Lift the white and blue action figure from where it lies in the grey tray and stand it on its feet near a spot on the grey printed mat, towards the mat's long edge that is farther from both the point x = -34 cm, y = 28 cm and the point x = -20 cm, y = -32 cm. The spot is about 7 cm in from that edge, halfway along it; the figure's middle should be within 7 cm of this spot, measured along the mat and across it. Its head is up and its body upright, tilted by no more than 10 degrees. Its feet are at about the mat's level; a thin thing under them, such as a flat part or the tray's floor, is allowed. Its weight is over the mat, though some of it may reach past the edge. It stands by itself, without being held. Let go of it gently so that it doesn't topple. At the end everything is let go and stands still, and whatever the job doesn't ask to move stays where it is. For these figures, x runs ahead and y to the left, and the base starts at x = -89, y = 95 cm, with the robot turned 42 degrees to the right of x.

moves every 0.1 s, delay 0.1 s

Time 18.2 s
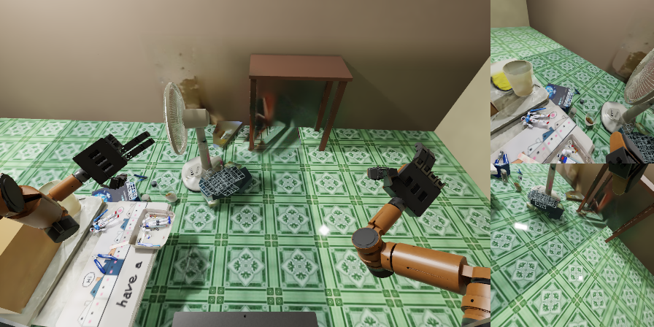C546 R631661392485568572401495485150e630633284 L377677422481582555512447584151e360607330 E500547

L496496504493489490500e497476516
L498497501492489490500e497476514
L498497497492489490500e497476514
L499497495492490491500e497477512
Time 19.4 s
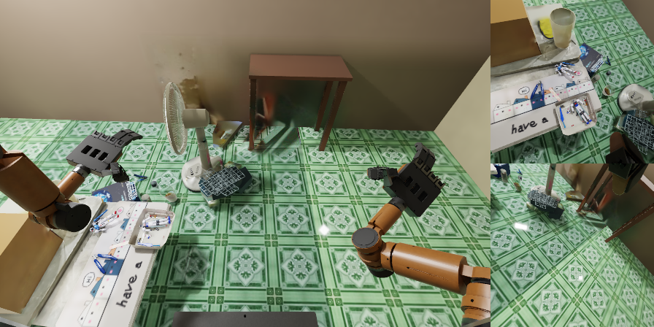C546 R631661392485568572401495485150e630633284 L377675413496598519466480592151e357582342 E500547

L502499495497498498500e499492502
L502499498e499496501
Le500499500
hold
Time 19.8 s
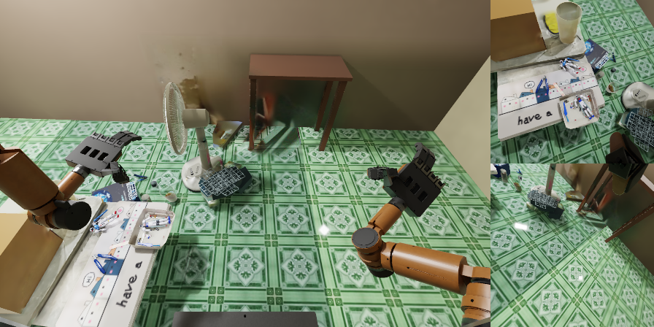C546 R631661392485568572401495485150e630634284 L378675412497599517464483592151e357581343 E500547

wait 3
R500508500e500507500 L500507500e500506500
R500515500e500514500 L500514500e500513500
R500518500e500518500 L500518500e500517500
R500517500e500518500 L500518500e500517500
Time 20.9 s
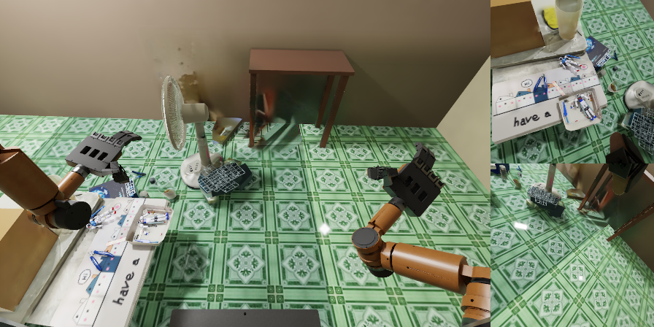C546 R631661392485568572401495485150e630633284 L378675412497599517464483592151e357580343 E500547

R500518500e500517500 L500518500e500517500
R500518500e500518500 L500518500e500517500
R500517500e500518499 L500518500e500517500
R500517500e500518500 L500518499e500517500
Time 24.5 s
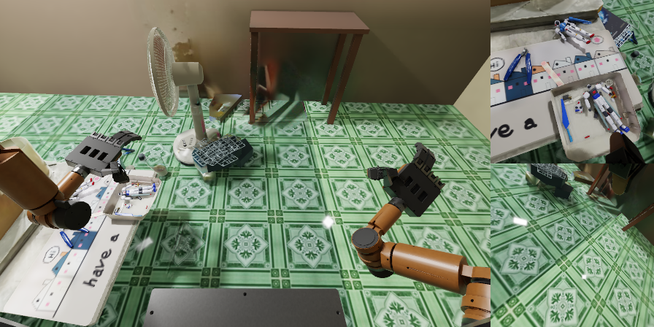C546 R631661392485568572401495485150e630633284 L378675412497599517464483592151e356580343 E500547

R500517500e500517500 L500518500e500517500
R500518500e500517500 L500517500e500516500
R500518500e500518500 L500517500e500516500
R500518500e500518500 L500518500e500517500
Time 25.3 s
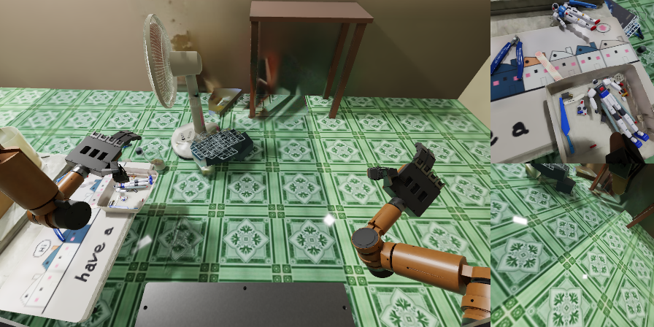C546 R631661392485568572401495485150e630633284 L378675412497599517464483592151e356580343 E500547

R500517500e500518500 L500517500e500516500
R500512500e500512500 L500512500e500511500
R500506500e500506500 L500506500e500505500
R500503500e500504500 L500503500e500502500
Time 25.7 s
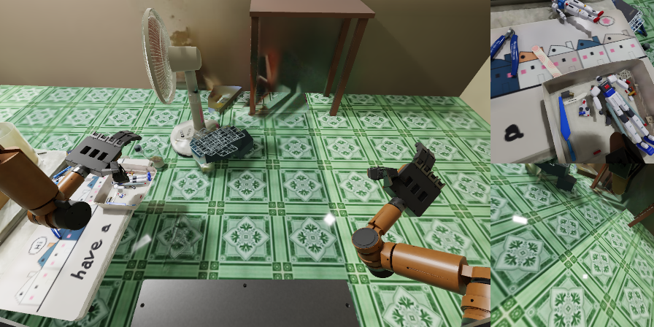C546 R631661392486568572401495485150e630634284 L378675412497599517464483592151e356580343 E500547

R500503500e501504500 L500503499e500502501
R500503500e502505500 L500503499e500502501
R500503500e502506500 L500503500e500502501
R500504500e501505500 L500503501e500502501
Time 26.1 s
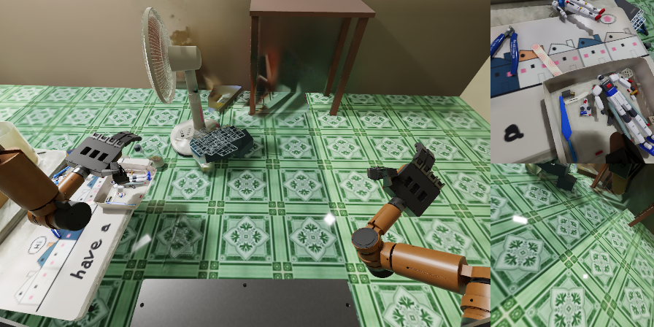C546 R631661392485568572401495485150e630633284 L378675412497599517464483592151e357580343 E500547

R500503500e500504500 L500502500e500501500
R500503500e501505499 L500503500e500502501
R500503500e502505500 L500503500e500502501
R500503500e501504500 L500503500e499502500
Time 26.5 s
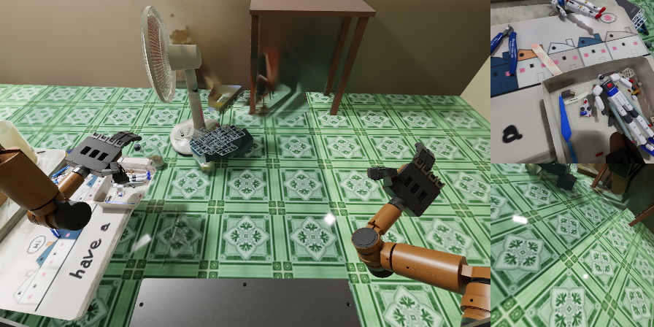C546 R631661392485568572401494485150e630633284 L378675412497599517464483592151e357580343 E500547

R500502500e500503500 L500503500e499502500
R500503500e501504500 L500503500e500502501
R500503500e501505500 L500503500e500501501
R500503500e502506499 L500503500e500501501
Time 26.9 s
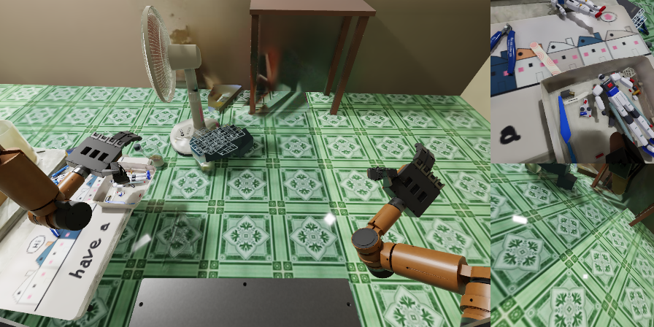C546 R631661392486568572401495485150e630633284 L378675412497599517464484592151e356580343 E500547

R500504500e501504500 L500503500e500502501
R500503500e501503500 L500502500e500501500
R500502500e501504499 L500502500e500501501
R500503500e502505499 L500503500e500502501
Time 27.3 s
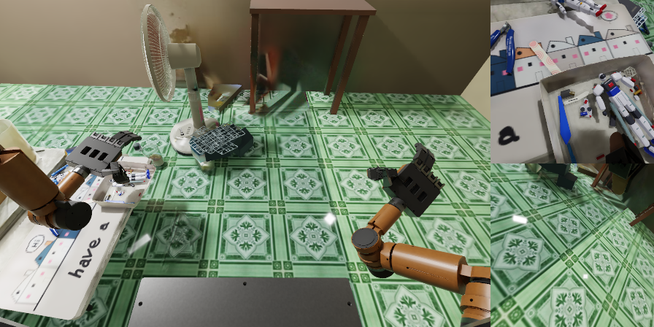C546 R631662392486568572401495485150e630634284 L378675412497599517464483592151e357581343 E500547

R500502500e502505500 L500502500e500501501
Re501502500 Le500500500
Re500500500 Le500499500
Re500500500 Le500500500
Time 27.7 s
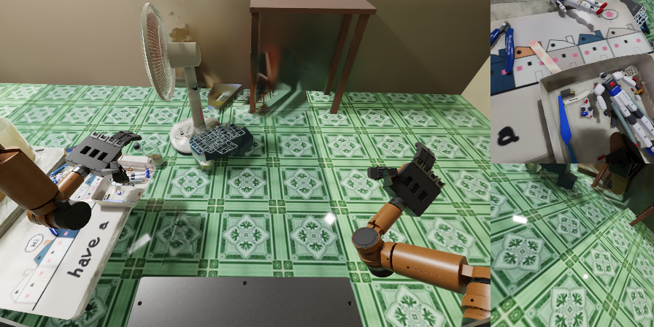C546 R631661392485568572401495485150e630633284 L378675412497599517464483592151e357580343 E500547

Re500500500 Le500500500
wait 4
L500506500500500500460
L501510501500500500460
L501511500499500500460
L500510500500499500460
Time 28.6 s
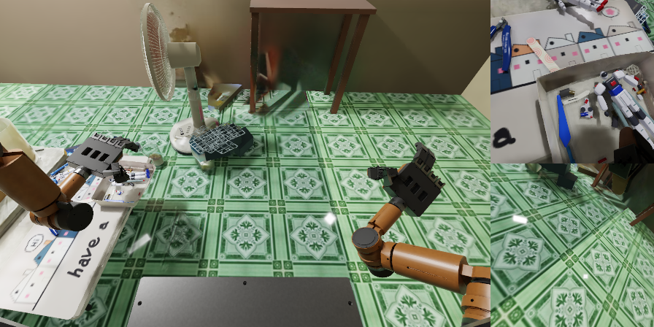C546 R631661392485568572401495485150e630633284 L378678412497599516464484592072e358583342 E500547

L500509501
L501508501
L501506500
L500506500
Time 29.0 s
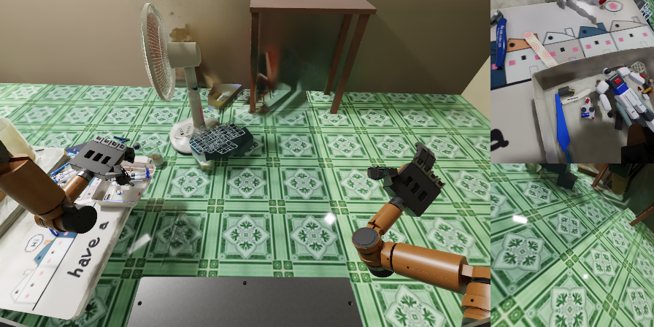C546 R631661392485568572401495485150e630633284 L378681413497598517463483591071e359586342 E500547

L500506500
L500506499
L500505499
L500505500
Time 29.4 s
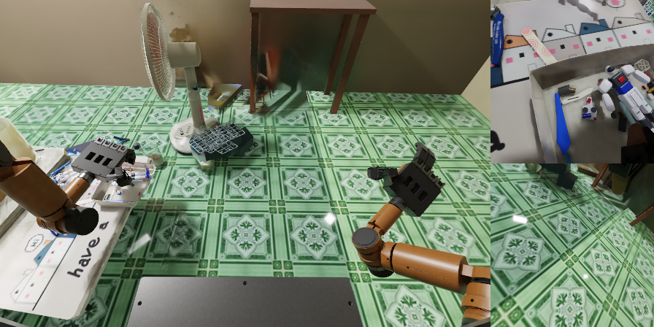C546 R631661392485568572401495485150e630633284 L378683412497599517463483591071e359588341 E500547

L501504500
L501504500
L500504500
L500503500
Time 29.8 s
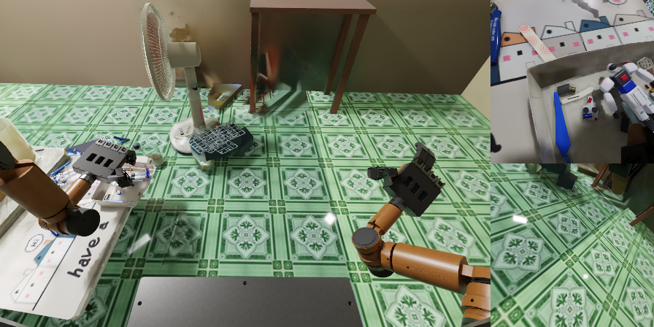C546 R631661392485568572401495485150e630633284 L378684413497599517463483591071e360590340 E500547

L500503500
L500503499
L500503499
L500503500
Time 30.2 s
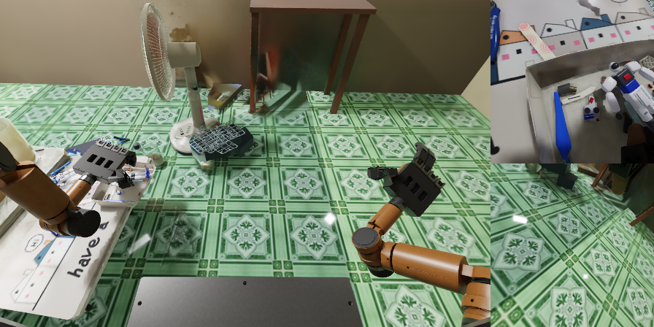C546 R631661392485568572401495485150e630633284 L378685412497599517463483591071e360591340 E500547

L500503500
L501503500
L501503500
L500503500
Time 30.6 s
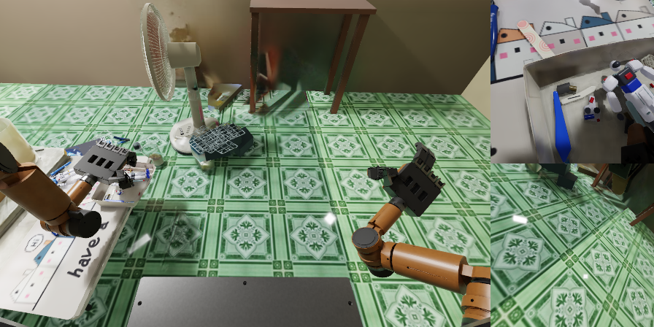C546 R631661392485568572401495485150e630633284 L378686413497599517463483591071e361592340 E500547

L500503500
L500503500
hold
hold
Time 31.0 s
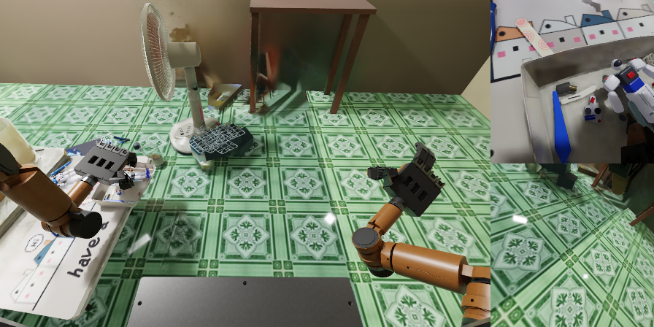C546 R631661392485568572401495485150e630633284 L378687413497599517463483591071e361593339 E500547

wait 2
L500501499
L500502499
L500503500
L500503500
L500503500500500499500
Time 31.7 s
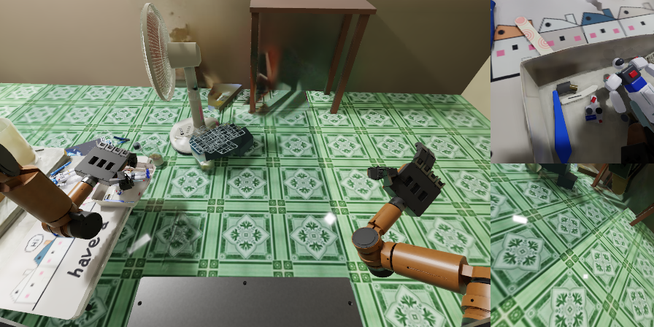C546 R631661392485568572401495485150e630633284 L378688412497599517463483591071e361594339 E500547

L500503500
L500503499
L500502499
L500502500
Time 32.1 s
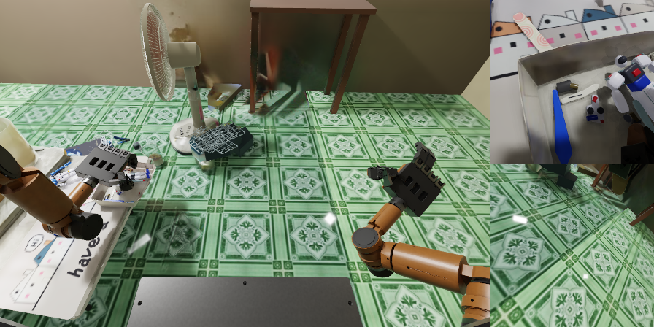C546 R631661392485568572401495485150e630633284 L378689412498599517463484592071e361595338 E500547

L500502500
L500503500
L500503500
L500503500
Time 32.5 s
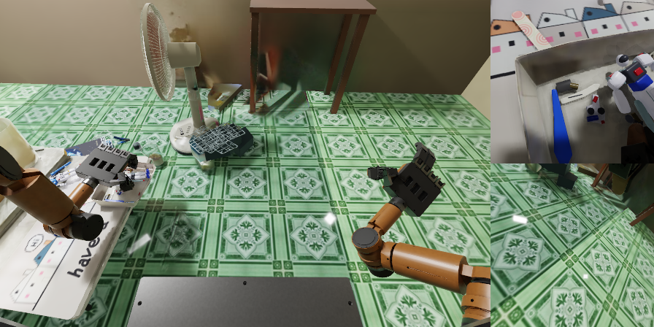C546 R631661392485568572401495485150e630633284 L378690412498599517463484591071e362596338 E500547

L500503500
L500503499
L500502499
L500502500
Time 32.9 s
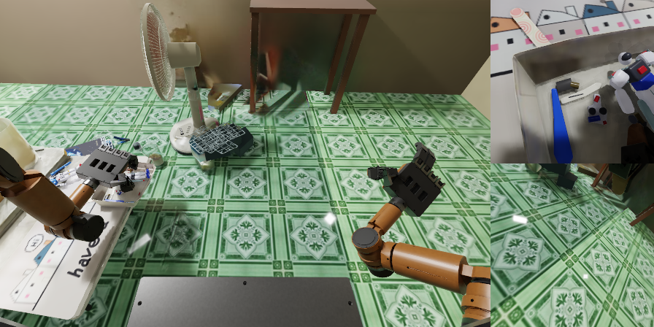C546 R631661392485568572401495485150e630633284 L378691412498599517463484591071e362597337 E500547

L500503500
L500500500
L500500500
hold
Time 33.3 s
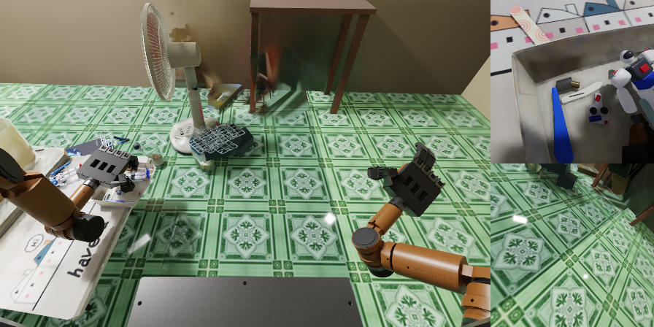C546 R631661392485568572401495485150e630633284 L378691412498599517463484592071e362597337 E500547

hold
hold
hold
L500502500500500500485
L500503500500500500485
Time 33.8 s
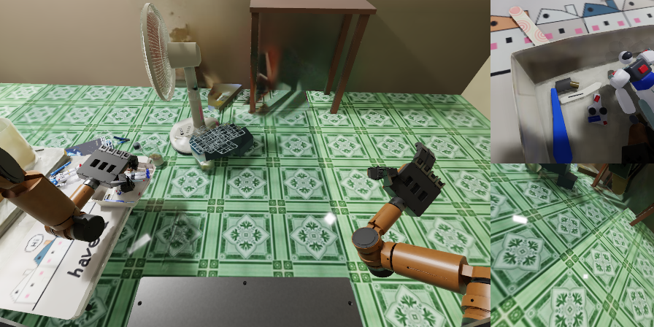C546 R631661392485568572401495485150e630633284 L378691412498599517463484591056e362597337 E500547

L500503500500500500486
L500503500500500500487
L500502500500500500489
L500501500
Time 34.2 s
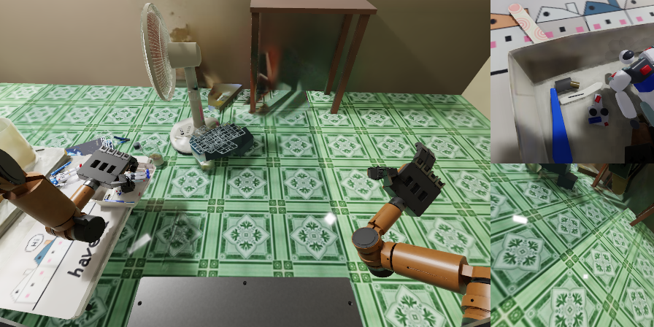C546 R631661392485568572401495485150e630633284 L378692413498599517463483591039e362598337 E500547

L500496499
L500491499
L500481501
L500474501
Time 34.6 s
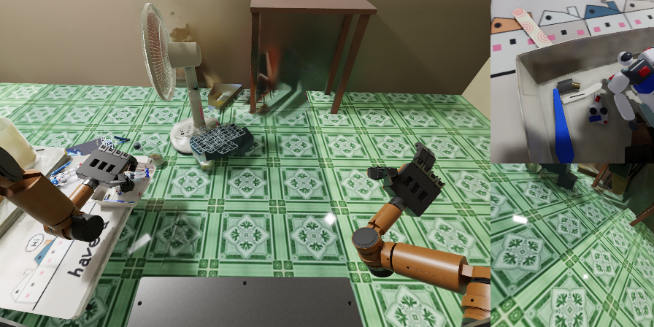C546 R631661392485568572401495485150e630633284 L378688412498599517463484592035e361593339 E500547

L500468501
L499465501
L499480502
L500496502
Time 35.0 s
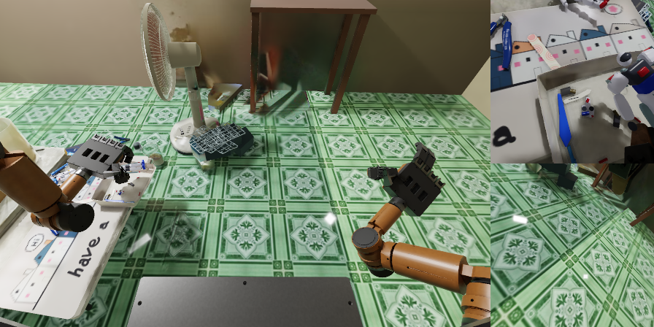C546 R631661392485568572401495485150e630633284 L378676412498599517463484591035e357582343 E500547

hold
hold
L496495498501502504500
L493491497501504507500
L487485495502506511500
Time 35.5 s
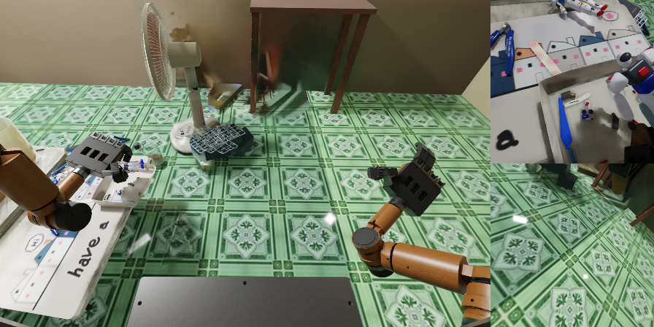C546 R631661392485568572401495485150e630633284 L377674411493598518467481592035e356579343 E500547

L481481491503508515500
L484486493503506511500
L488491495502504507500
L489494495501504507500
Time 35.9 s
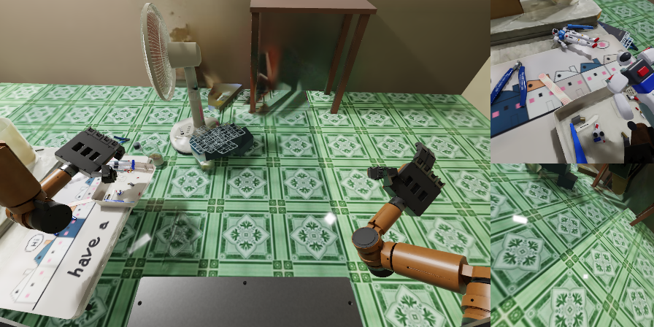C546 R631661392485568572401495485150e630633284 L370668408478595523480472594035e353573343 E500547

L489493496501503507500
L490494496501503506500
L490495495501503506500
L489495495502503506500
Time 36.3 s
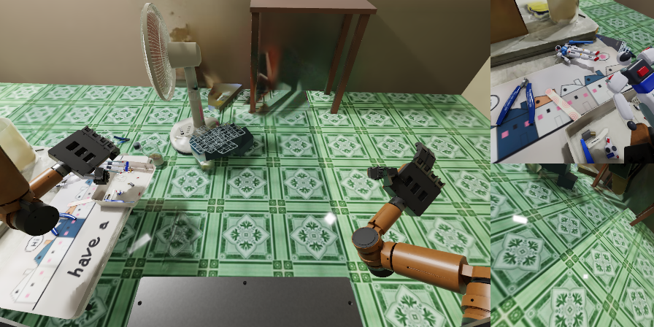C546 R631661392485568572401495485150e630633284 L365666406470592526487469594035e351569343 E500547

L489494495502504506500
L489495495501504506500
L489495495501503506500
L493497497501501504500
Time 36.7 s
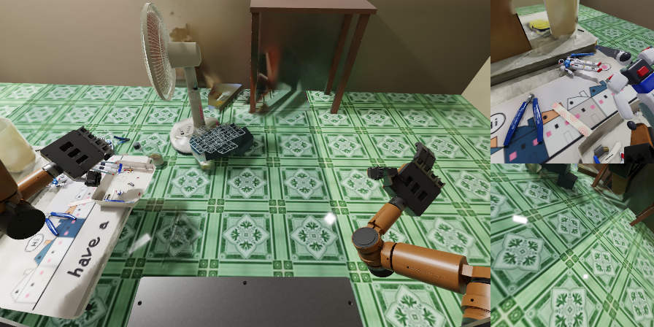C546 R631661392485568572401495485150e630633284 L360663404463588530496466594035e349567343 E500547

L493497497501502504500
L490496495501503505500
L488496495501503506500
L488496495501504507500
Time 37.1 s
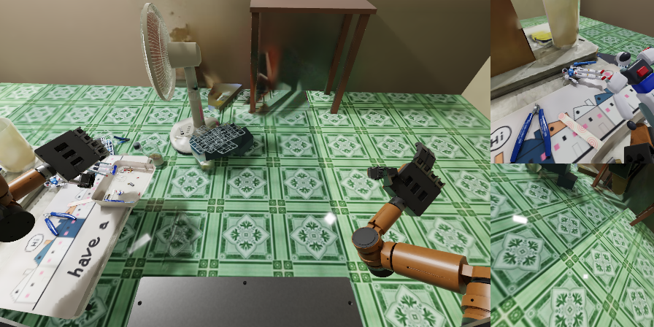C546 R631661392485568572401495485150e630633284 L356662402457584533502465594035e348566342 E500547

L489496495501504506500
L493498497501502503500
L493498497501502504500
L490498495501503506500e490496496
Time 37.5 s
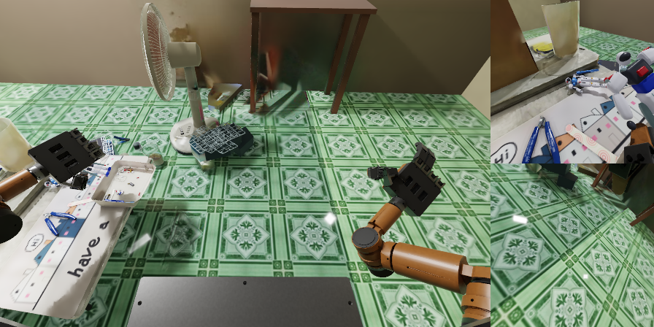C546 R631661392485568572401495485150e630633284 L352661400453580536509464593035e346564341 E500547

L488497494501503506500e489495496
L487497494501503506500
L488497495502503507500
L488498495502503507500
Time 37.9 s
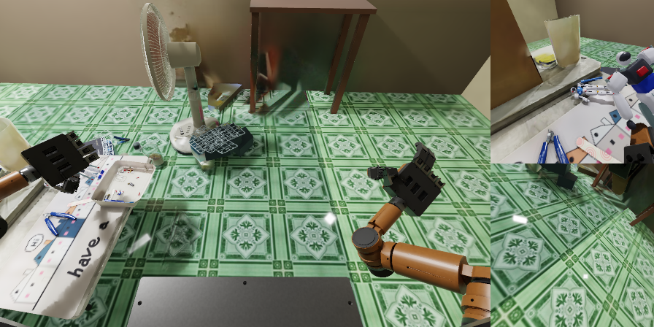C546 R631661392485568572401495485150e630633284 L347659398447574540517463591035e343563340 E500547

L489499494501504506500
L488498494501504506500
L488498495501504507500
L490499496501503506500
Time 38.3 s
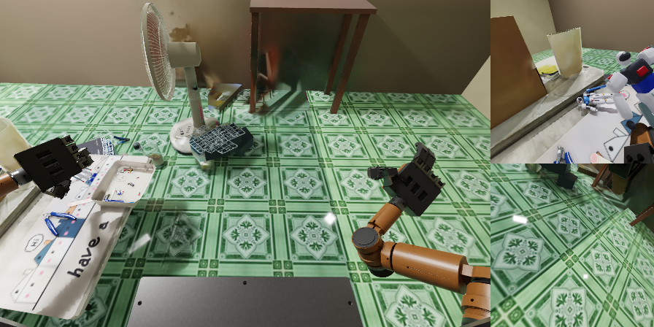C546 R631661392485568572401495485150e630633284 L342658395442568545526463589035e341562339 E500547

L489499495501503506500e492497496
L488499494501504507500e491497496
L487499494502504507500
L488499494502504508500
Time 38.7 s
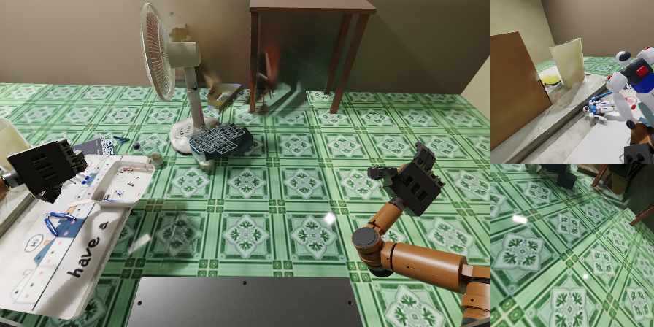C546 R631661392485568572401495485150e630633284 L337657393438560550535464586035e339561338 E500547

L492500496501502505500
L492500497501503505500
L489501495501504508500
L488501494501504509500
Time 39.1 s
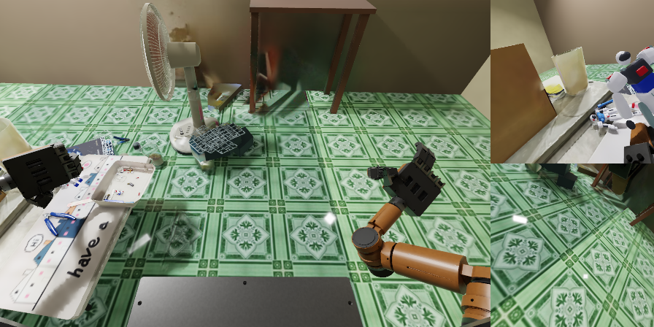C546 R631661392485568572401495485150e630633284 L333657391435553554542466584035e338562337 E500547

L489501494501504508500
L489502494502504508500
L488502494502505509500
L488503494501506510500e494502497
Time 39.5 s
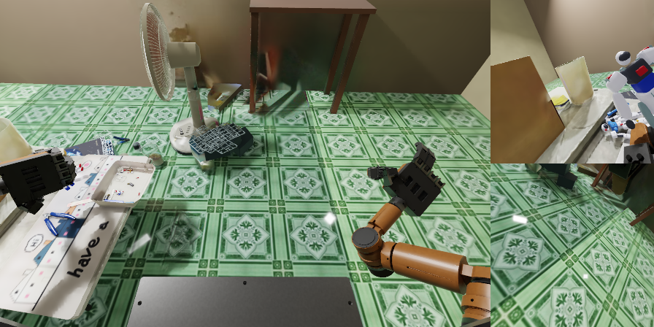C546 R631661392485568572401495485150e630633284 L328658388432542560552470580035e337563337 E500547

L492502496501504507500e495500497
L492502496501503507500
L490504495502506511500
L491504495502506510500
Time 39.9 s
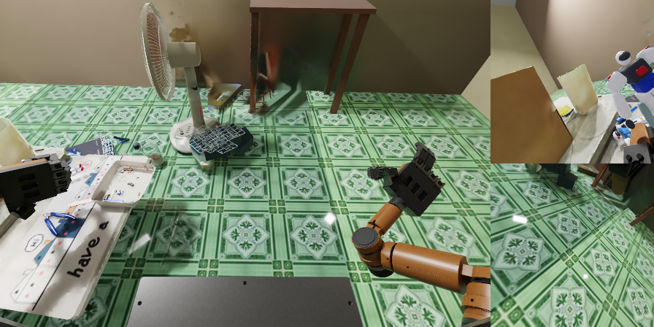C546 R631661392485568572401495485150e630633284 L323659386432530567562476575035e336564336 E500547

L490506495502506511500
L490507495503507513500
L493506496501505509500
L494508496501505510500
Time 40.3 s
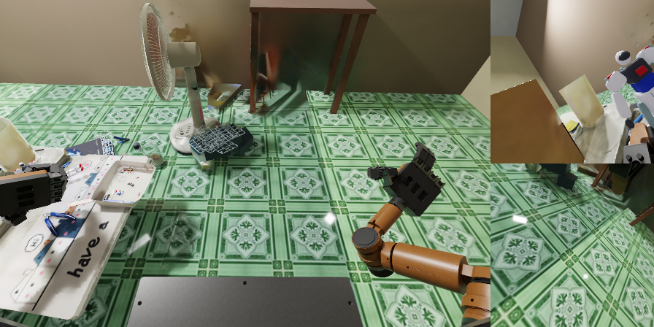C546 R631661392485568572401495485150e630633284 L319661384434518573571485568035e337568336 E500547

L493509497503507514500
L496507497501505508500
L499507498
L499509499
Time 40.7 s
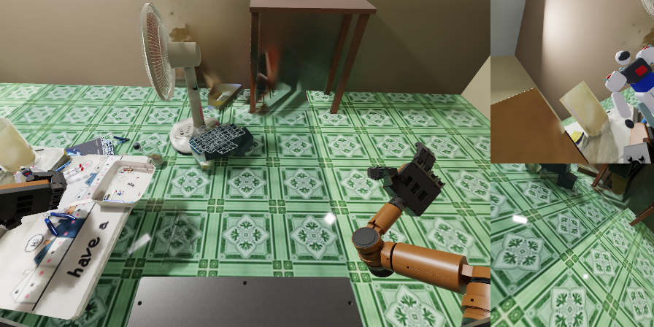C546 R631661392485568572401495485150e630633284 L317664384438507578578492563035e338572336 E500547

L499510499
L499509499
L499508500
L499507500
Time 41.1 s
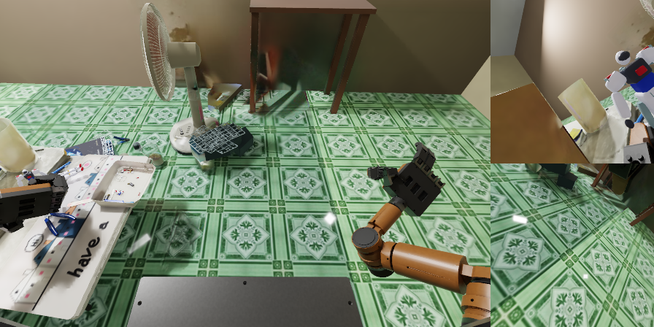C546 R631661392485568572401495485150e630633284 L317667383438507578578493563035e338576335 E500547

L499506499
L499506499
L500506500
L500505500
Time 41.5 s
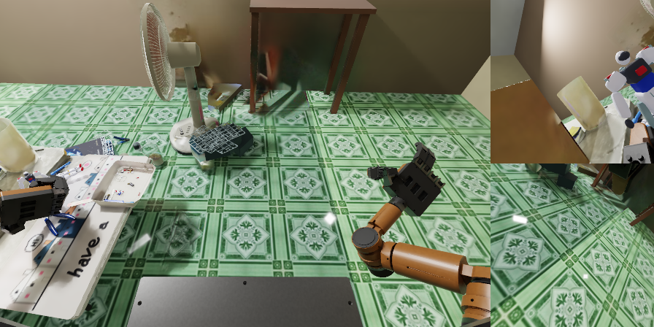C546 R631661392485568572401495485150e630633284 L316670383438507578578492563035e338579335 E500547

L500504499
L500504499
L500504500
L500504500
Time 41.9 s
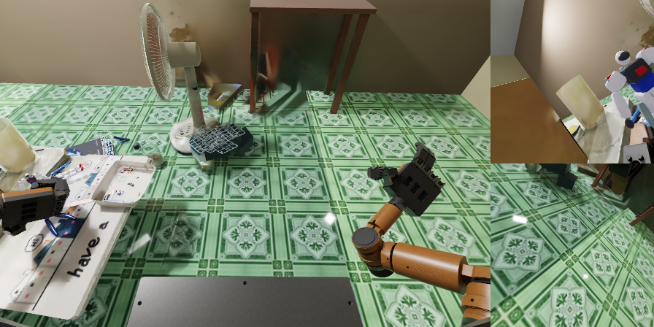C546 R631661392485568572401495485150e630633284 L316671383438507578578493563035e338580334 E500547

L500503500
L500503500
L500503500
L500502500
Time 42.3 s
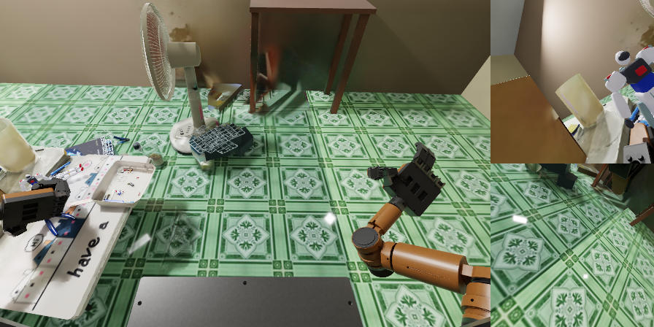C546 R631661392485568572401495485150e630633284 L316672383438507578578493563035e339582334 E500547

L500502500
L500503500
L500503500
L500503500
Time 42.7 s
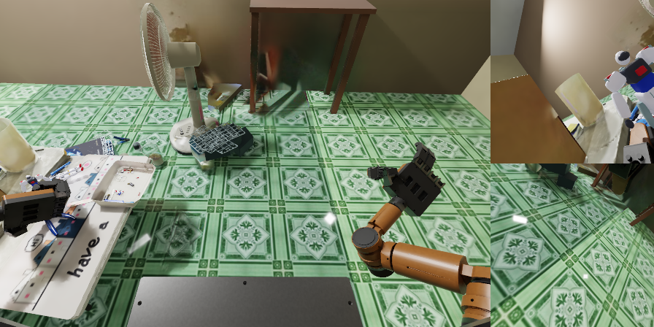C546 R631661392485568572401495485150e630633284 L316673383438507578578493563035e339583333 E500547

L500503500
L500503500
L500502500
hold
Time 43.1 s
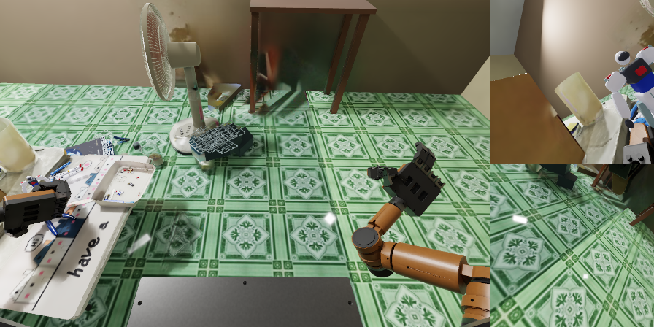C546 R631661392485568572401495485150e630633284 L316674383438507578578493563035e339584333 E500547

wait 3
L500501500501500501500
L500502500
L501503499500499500500
L501503499
